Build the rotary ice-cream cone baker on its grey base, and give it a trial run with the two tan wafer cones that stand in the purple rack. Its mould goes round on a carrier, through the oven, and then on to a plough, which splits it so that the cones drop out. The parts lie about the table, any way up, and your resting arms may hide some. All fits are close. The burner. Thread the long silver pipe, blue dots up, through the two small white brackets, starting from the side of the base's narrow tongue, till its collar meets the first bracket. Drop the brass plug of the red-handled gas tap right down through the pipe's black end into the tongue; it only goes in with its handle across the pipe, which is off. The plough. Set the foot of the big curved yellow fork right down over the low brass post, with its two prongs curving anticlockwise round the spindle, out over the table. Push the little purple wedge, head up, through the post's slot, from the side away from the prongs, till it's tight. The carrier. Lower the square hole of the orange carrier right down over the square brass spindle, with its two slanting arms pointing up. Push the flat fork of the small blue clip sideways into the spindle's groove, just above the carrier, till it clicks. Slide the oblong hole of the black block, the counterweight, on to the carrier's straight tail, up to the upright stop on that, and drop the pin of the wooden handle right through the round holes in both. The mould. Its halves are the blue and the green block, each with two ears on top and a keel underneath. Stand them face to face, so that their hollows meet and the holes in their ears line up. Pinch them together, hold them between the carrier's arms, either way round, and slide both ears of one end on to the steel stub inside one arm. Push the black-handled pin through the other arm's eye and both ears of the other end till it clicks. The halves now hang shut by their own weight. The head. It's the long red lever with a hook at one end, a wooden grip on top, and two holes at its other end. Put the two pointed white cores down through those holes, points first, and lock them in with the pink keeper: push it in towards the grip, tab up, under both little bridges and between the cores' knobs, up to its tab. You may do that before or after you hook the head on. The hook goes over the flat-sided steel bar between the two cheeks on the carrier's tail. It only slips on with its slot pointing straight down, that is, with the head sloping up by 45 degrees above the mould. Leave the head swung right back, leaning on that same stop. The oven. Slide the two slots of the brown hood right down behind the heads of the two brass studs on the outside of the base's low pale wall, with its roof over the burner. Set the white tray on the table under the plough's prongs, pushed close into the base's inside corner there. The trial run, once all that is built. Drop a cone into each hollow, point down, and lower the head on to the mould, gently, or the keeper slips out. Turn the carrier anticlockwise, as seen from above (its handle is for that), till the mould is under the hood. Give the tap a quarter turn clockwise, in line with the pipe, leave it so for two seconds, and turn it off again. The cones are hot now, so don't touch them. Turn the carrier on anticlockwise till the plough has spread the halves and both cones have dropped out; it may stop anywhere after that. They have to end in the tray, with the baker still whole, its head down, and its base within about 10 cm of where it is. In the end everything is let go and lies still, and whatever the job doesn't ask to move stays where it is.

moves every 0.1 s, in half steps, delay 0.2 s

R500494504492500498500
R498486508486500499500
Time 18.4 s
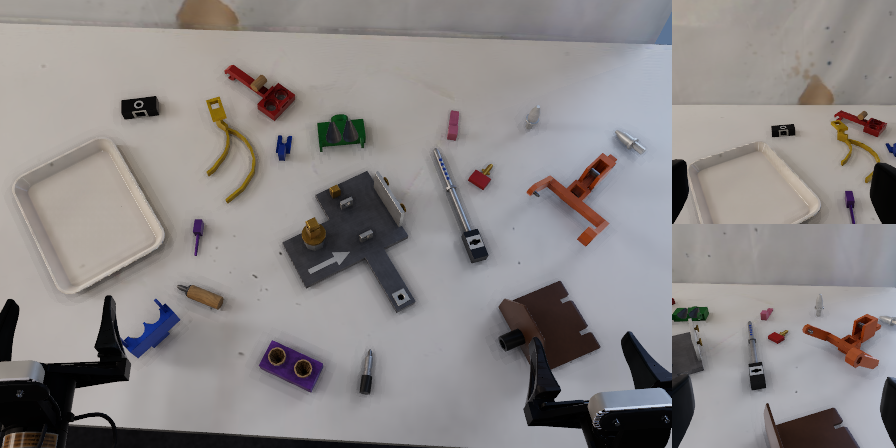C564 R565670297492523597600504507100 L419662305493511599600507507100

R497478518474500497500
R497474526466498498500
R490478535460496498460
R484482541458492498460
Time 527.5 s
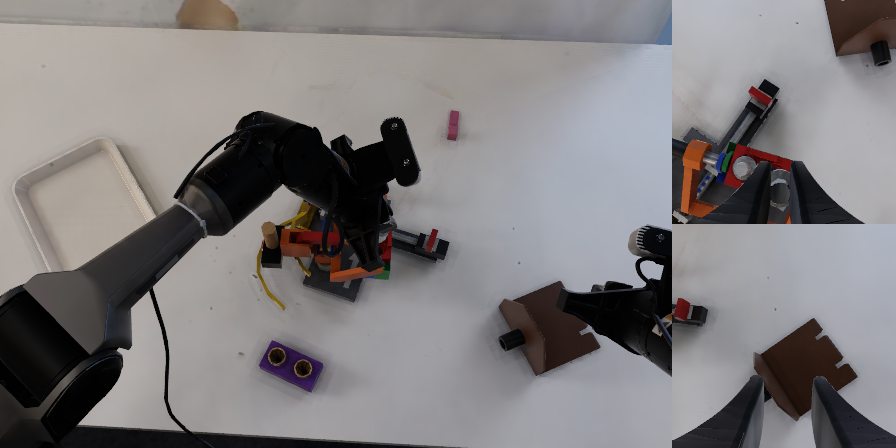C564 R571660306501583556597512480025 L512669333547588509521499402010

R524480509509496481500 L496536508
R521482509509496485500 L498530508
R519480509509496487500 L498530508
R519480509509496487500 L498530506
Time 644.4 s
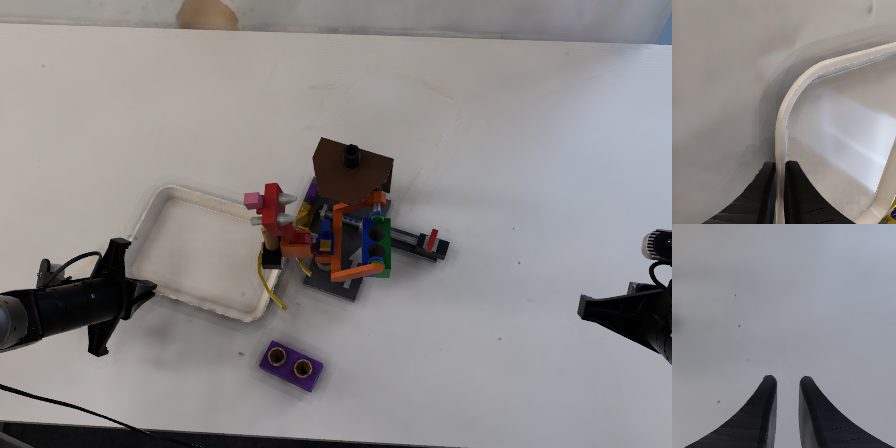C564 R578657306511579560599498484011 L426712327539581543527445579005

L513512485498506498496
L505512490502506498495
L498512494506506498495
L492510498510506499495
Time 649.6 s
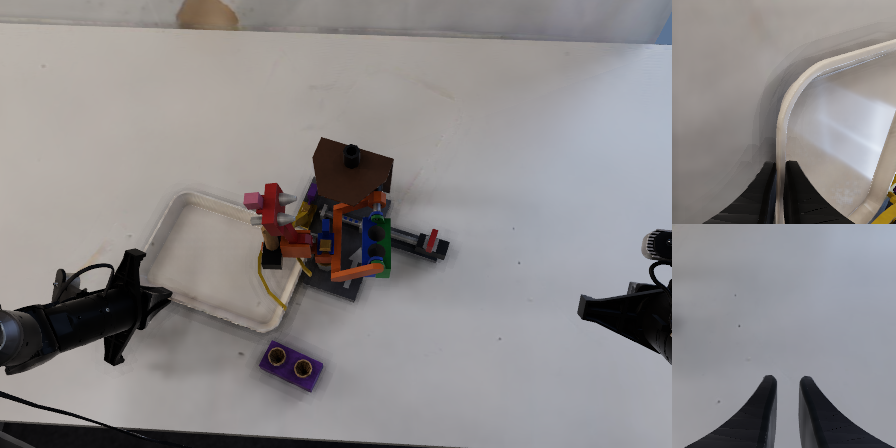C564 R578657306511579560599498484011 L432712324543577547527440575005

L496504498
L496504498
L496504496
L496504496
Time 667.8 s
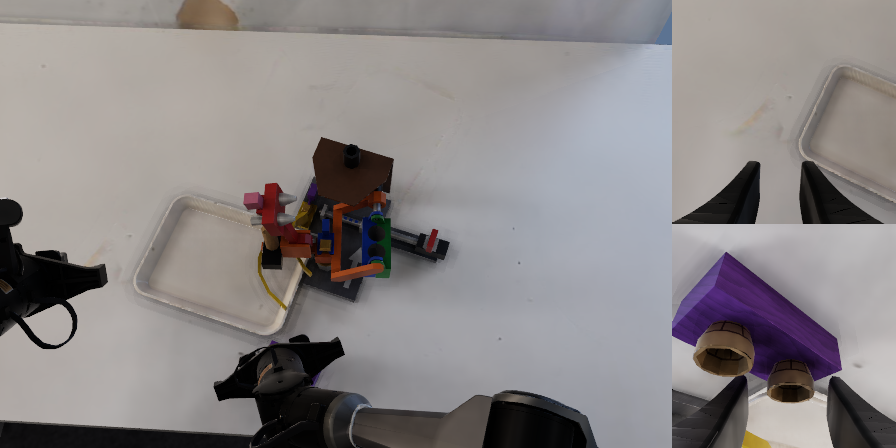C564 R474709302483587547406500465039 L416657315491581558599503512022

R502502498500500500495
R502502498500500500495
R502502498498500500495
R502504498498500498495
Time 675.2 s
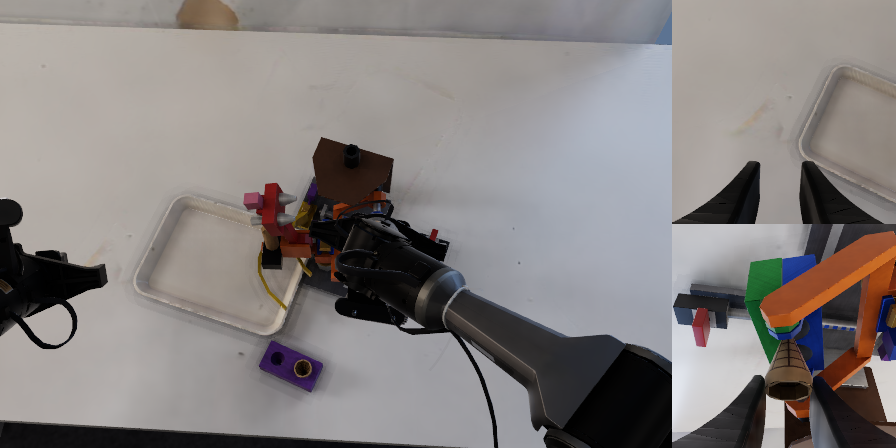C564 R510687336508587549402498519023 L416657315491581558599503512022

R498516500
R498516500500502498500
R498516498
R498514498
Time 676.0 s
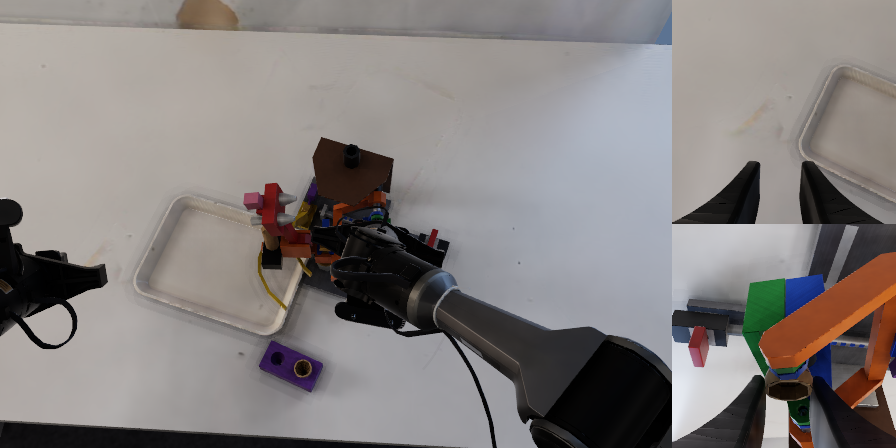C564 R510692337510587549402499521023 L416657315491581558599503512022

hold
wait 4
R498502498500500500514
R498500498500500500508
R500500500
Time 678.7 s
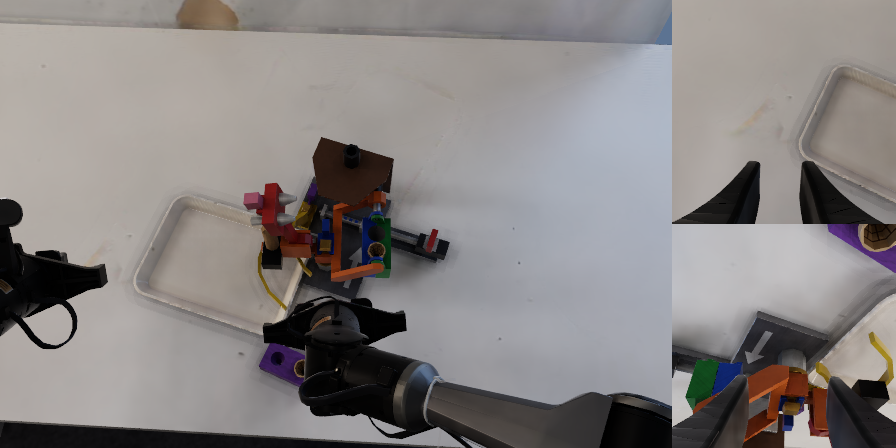C564 R493691308495587549401502488041 L416657315490581558599503512022

R470504429500474504500
R475500447500480504500
R479502453500482504500
R482504457502482504500
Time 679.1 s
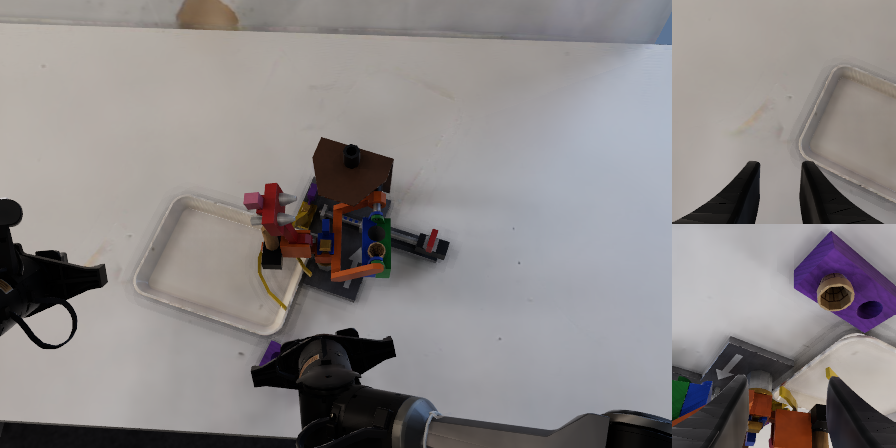C564 R489693298489587548403502475041 L416657315490581558599503512022

R484504457502484504500
R484502463500486504500
R489504483500492504500
R492508498
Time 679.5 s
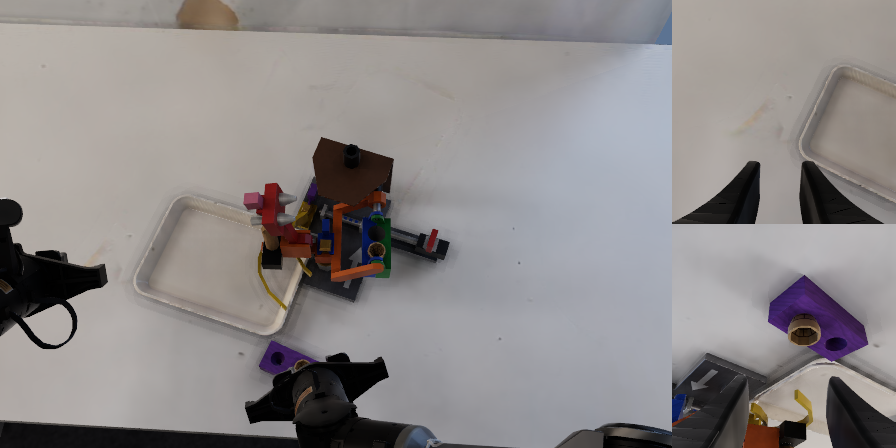C564 R487695291485587547406502467041 L416657315490581558599503512022

R492510506
R494512508
R496512506
R498514508
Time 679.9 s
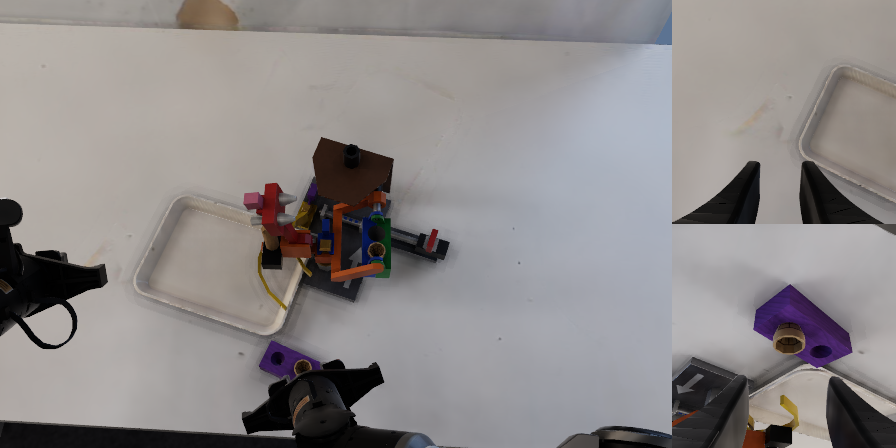C564 R485696291483587547407501464041 L416657315490581558599503512022

R499516510
R499514510
R500508508
R502504508
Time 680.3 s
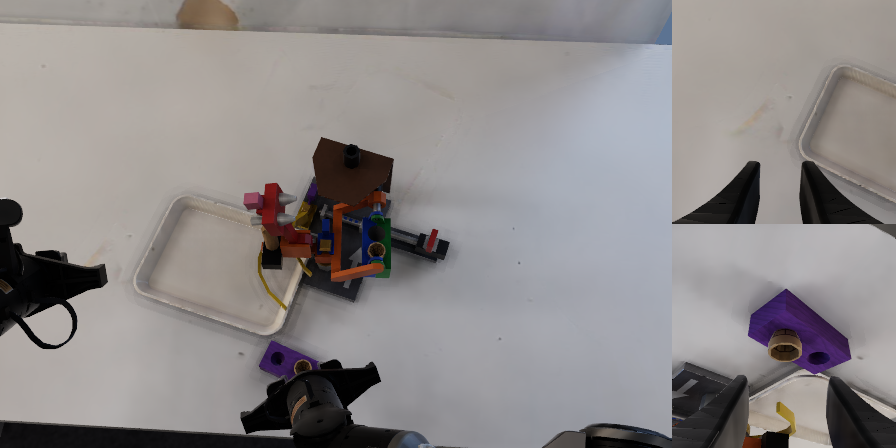C564 R485699291482587547407501464041 L416657315490581558599503512022

R502502506
R502502506
R502502504
R502500504
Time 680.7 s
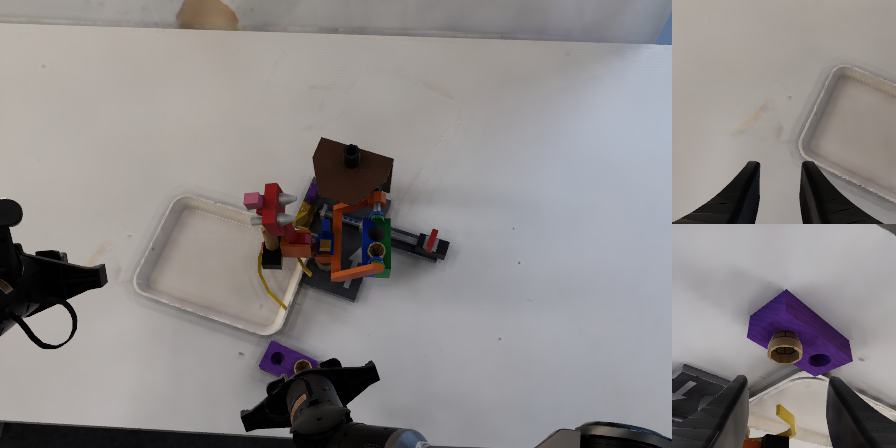C564 R485699292482587547407501464041 L416657315490581558599503512022

R502500504
R502502504
R502502504
R502500504
R502500504
R502500504
R502500504
R499516512
R495530520500500502500
R491540524
R491542524
R491534521
R493526516
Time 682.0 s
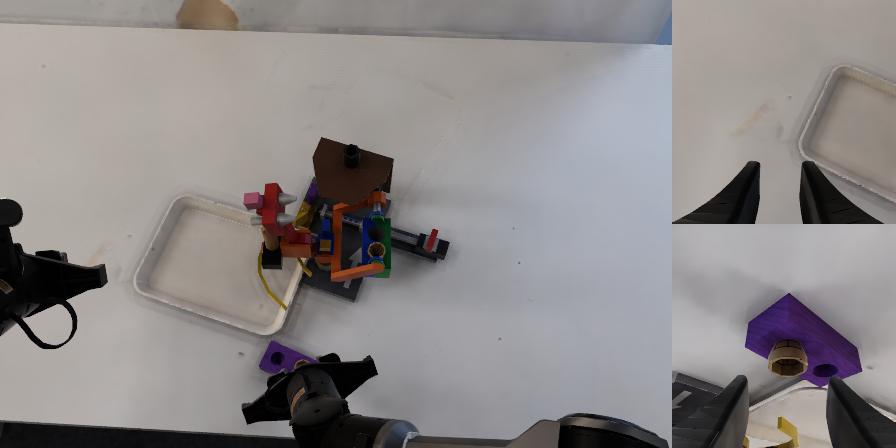C564 R484705295482587547407500464041 L416657315490581558599503512022

R495516510
R496510508
R496506506502502502495
R498502504502502502495
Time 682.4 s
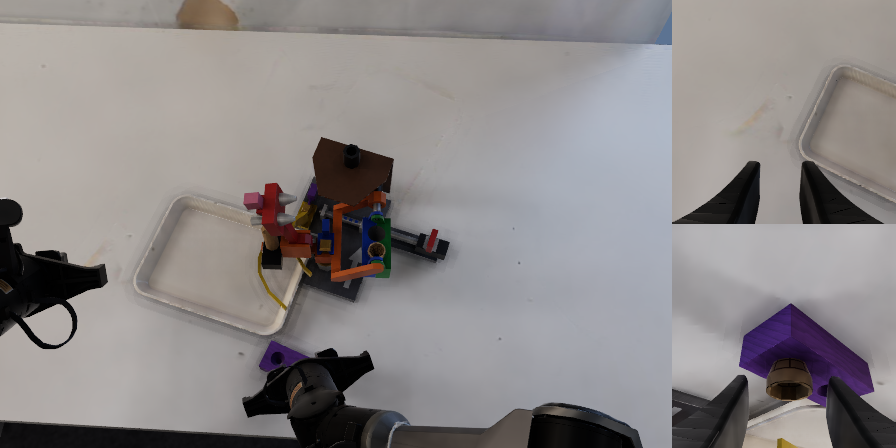C564 R483708297482587547407500464041 L416657315490581558599503512022

R498500502502502500495
R498500500500500500495
R498500500500500500495
R496500498500500502495
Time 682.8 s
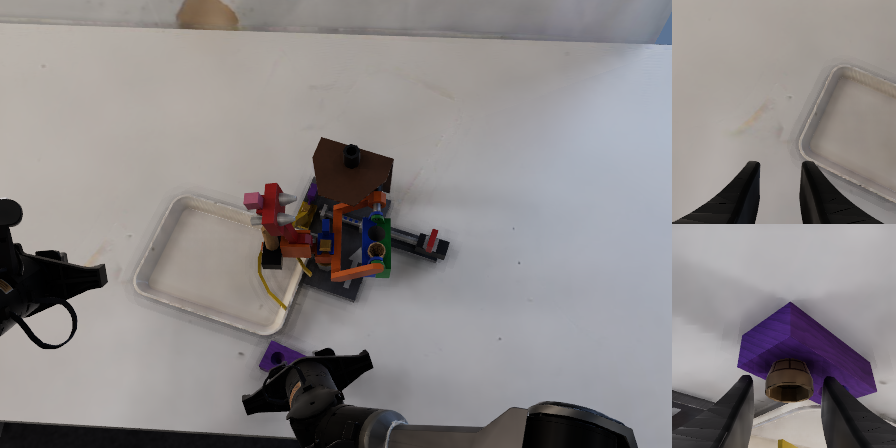C564 R483709298482586548406500465033 L416657315490581558599503512022

R498500498500500502495
R498498498500500500495
R498500498500500500495
R498500498500498500495
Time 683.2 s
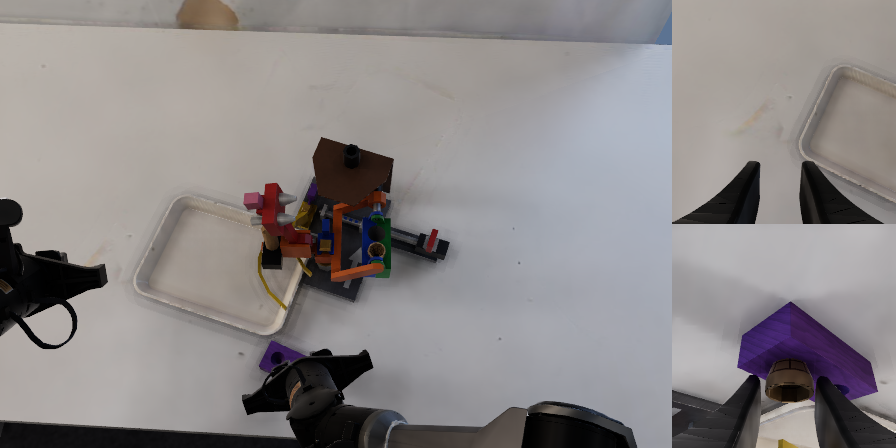C564 R483709298482586548406500465027 L416657315490581558599503512022

R498500498498500500495
R498500498498500500495
R498500498500500500495
R498500498500500502495
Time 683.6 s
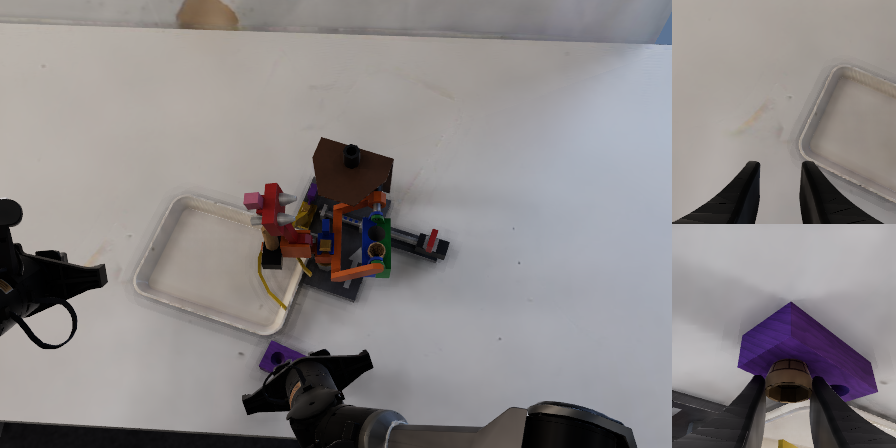C564 R483709298482586548407500464023 L416657315490581558599503512022

R498476498498500502509
R498452498
R498442498
R498442502
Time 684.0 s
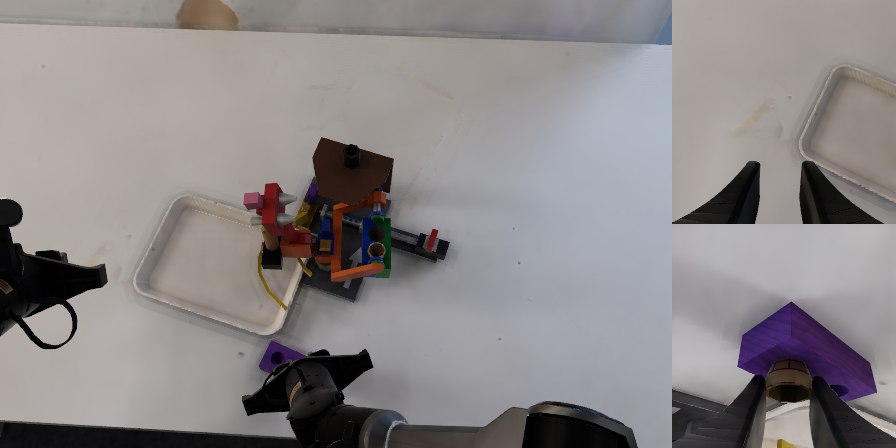C564 R483707297482586547407500463023 L416657315490581558599503512022

R500460504
R500474504
R500482504
R498484504
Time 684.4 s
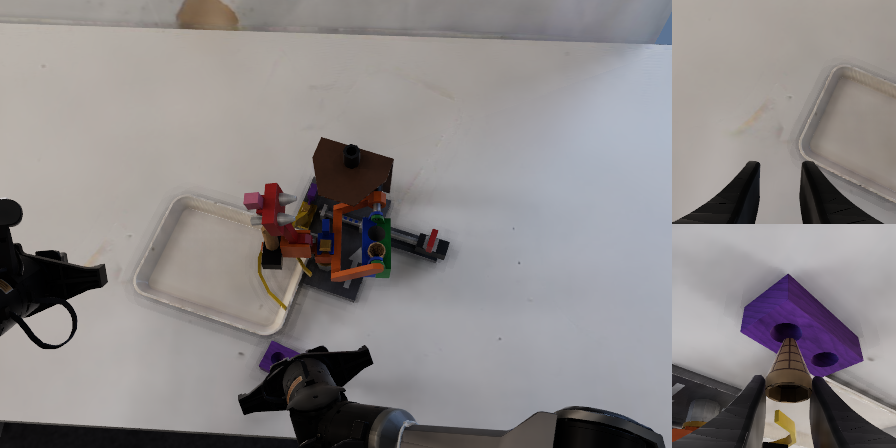C564 R483702297482587546407500463023 L416657315490581558599503512022

R498482504
R498482504
R498482504
R498484504
R496484504
R498486504
R498488504
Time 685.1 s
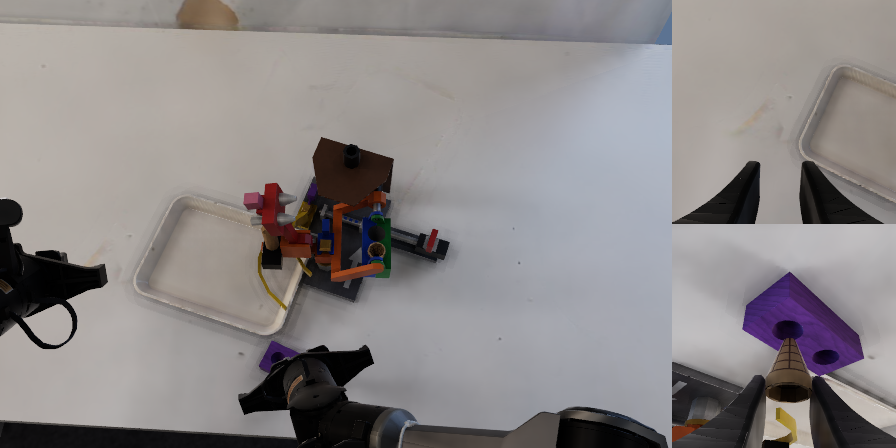C564 R483701297482587547407500463023 L416657315490581558599503512022

R498490504
R498490502
R500490502
R500490502
R500490502
R500492502
R500492502
R498492502
R498494502
R498494502
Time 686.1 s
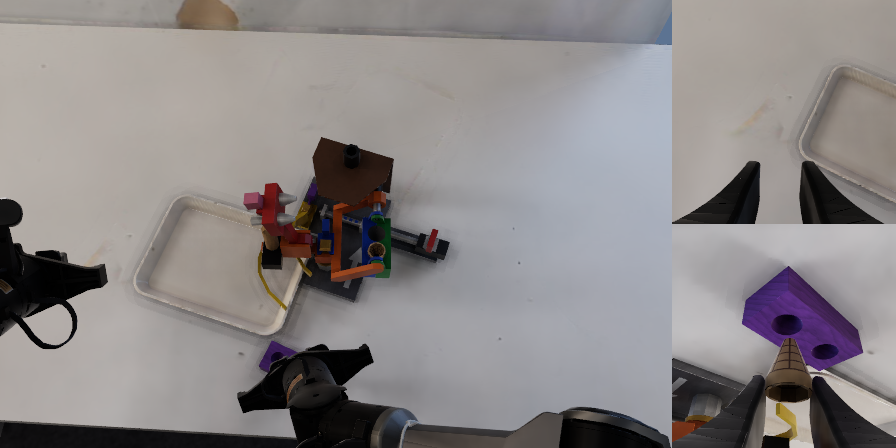C564 R483701297481586547407500464023 L416657315490581558599503512022

R498494502
R500494502
R500494502
R500494502
R498494502
R498494502
R498496500
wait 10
R503488520502506500500
R506478540502514502500
R513468561502520502500
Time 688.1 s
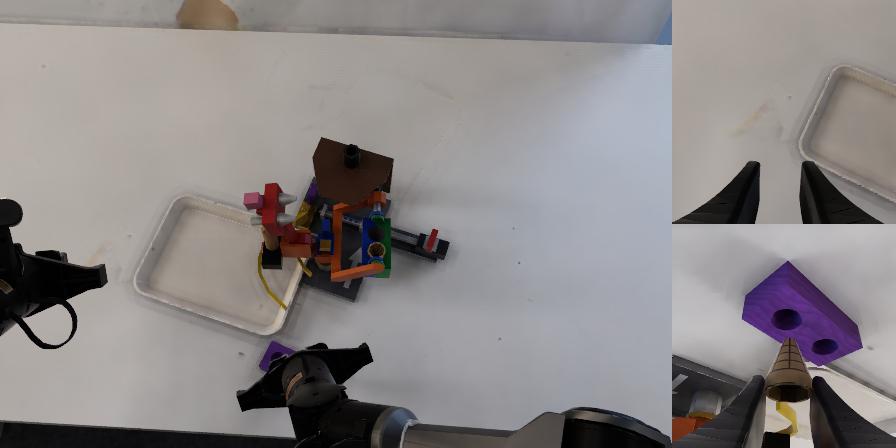C564 R482700298481586547407499464023 L416657315490581558599503512022

R520462571504522502500
R522464569504520500500
R526464567502520500500
R528462569502522500500
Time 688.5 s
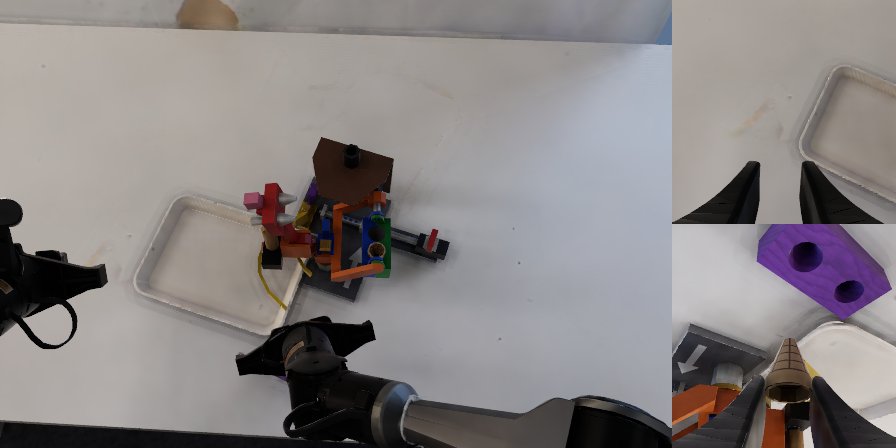C564 R484694309486585551403498476023 L416657315490581558599503512022

R532462570500522500500
R542454580500526500500
R553450587500530500500
R558454583500528500500
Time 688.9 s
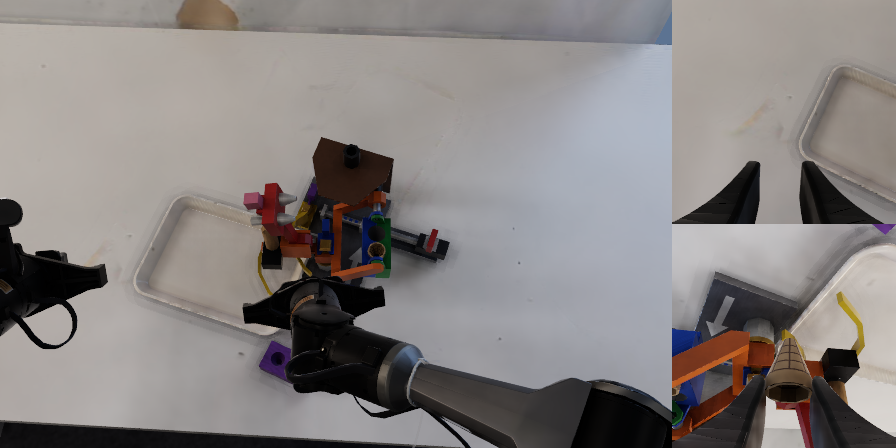C564 R489686321491584554401496489023 L416657315490581558599503512022

R558462571498526500500
R553470561496522498500
R559482557494522496500
R561496551492520494500
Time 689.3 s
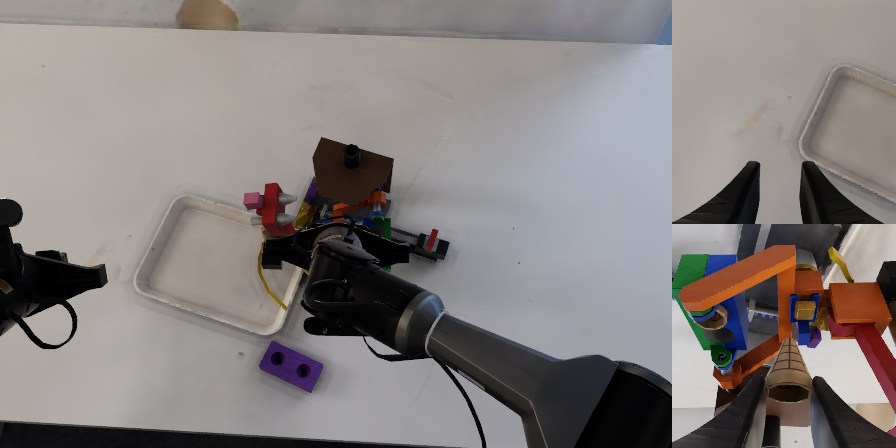C564 R497677334498584555400494506023 L416657315490581558599503512022

R558508543490518493500
R544512530490514493500
R527526519492508494500
R517538509494504494500
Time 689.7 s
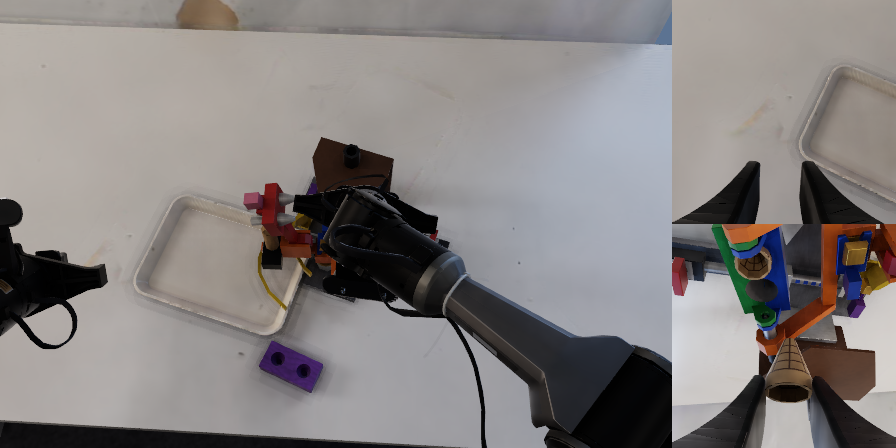C564 R506674341506585552402496517023 L416657315490581558599503512022

R510544507496502496500
R510542505496502496500
R506540506
R504536506
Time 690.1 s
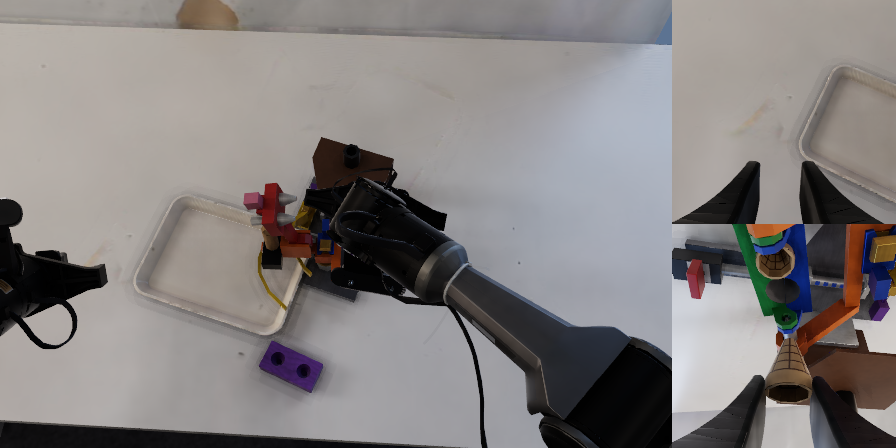C564 R509677342509587549402499520023 L416657315490581558599503512022

R502536506
R502532506
R502530506
R502530506
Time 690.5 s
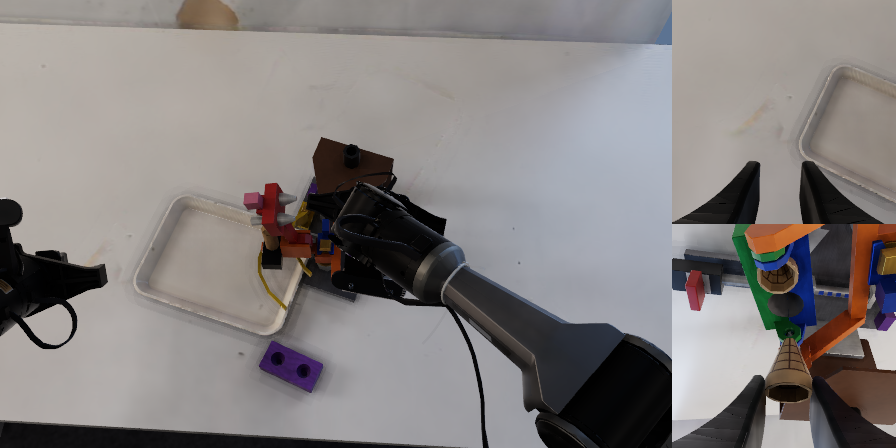C564 R509680342509587549402498520023 L416657315490581558599503512022

R502526506
R502522504
R502520504
R502518504
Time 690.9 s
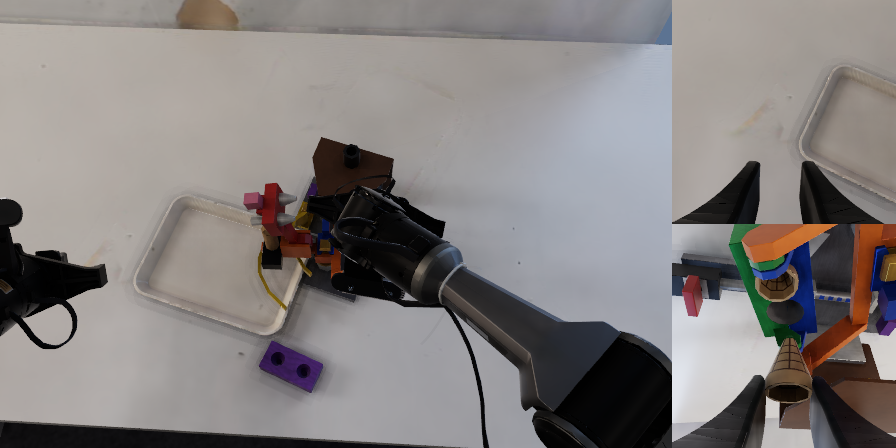C564 R509682342509587549402498521023 L416657315490581558599503512022

R502518504
R502518504
R502518504
R502518504
R502518504
R502514504
R502508504
R502504502
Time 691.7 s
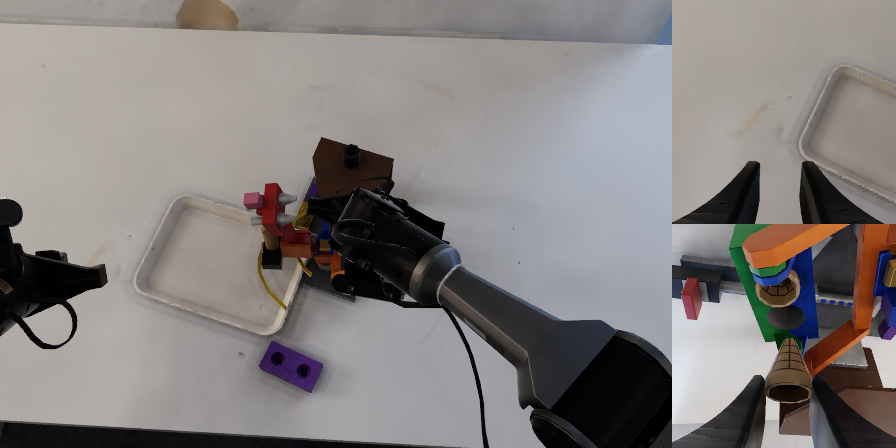C564 R509684342509587549402499520023 L416657315490581558599503512022

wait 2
R500512502
R502520504
R502526504500500498500
R502522504
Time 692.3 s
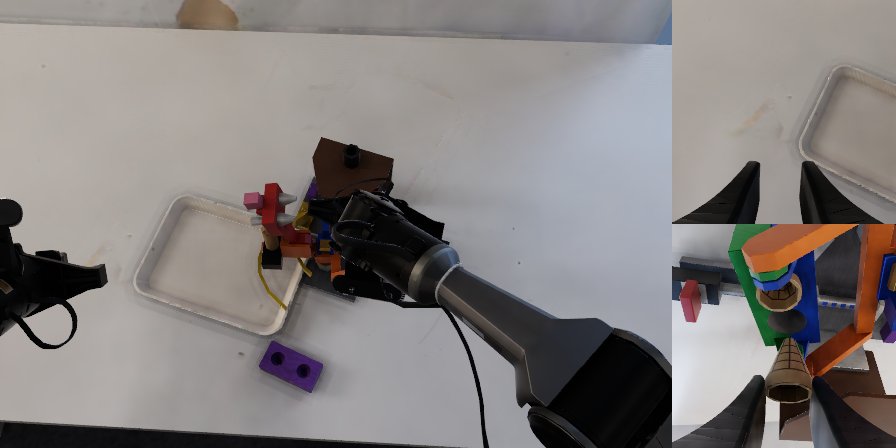C564 R509685342509587549402500520023 L416657315490581558599503512022

R500518504
R500516502500500498500
R500516502
R500516502
